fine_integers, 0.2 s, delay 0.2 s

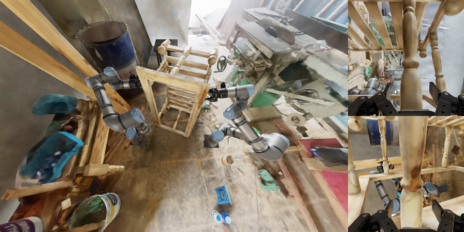R 207 -239 776, 12 92 -36, -14 -34 -93, 77. L 354 230 772, 14 -99 -1, 2 0 100, 75. Camera -329 -19 1390, 49 2 -87, 3 -100 -1
20652,-23902,77605,-19278,2210,-256,7696,35411,23007,77235,15724,1211,970,7542

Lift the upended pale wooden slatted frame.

20767,-22870,77204,-19295,2164,-212,7318,35330,21884,77333,15771,1191,991,6925
